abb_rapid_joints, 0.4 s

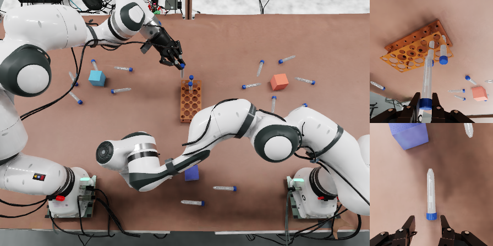R joints 59 72 54 -57 -50 95 -152, 51 187 59, -3 -23 -97, -97 24 -3, 42. L joints -12 33 -24 -95 -37 119 -72, 490 44 212, -38 -59 -71, 86 -51 -3, 21. Camera -91 18 1045, 35 1 -94, 0 -100 -1
T_ROB_R: MoveAbsJ [58.5,71.5,54.4,-57.3,-50.1,95.0,-152.2], vmax, fine, tool0;
T_ROB_R: g_MoveTo 41.9;
T_ROB_L: MoveAbsJ [-11.7,33.1,-24.3,-94.9,-36.5,118.6,-72.4], vmax, fine, tool0;
T_ROB_L: g_MoveTo 20.6;

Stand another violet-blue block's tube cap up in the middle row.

T_ROB_R: MoveAbsJ [57.4,72.4,56.9,-56.9,-50.6,93.5,-153.7], vmax, fine, tool0;
T_ROB_R: g_MoveTo 41.7;
T_ROB_L: MoveAbsJ [-11.1,35.3,-24.2,-92.5,-38.0,117.8,-70.7], vmax, fine, tool0;
T_ROB_L: g_MoveTo 0.0;
